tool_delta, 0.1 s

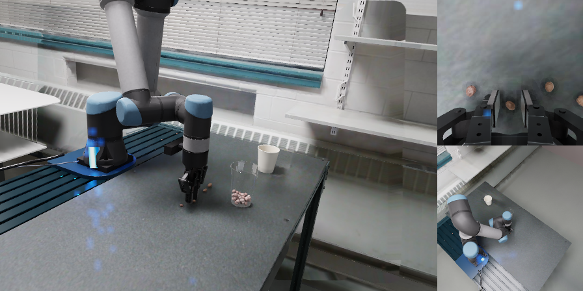R -34 509 913, -1 100 1, 45 0 89, 24. Camera 532, 3 35 94, 100 -9 0

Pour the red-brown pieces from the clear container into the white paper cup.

R499499496500500500499
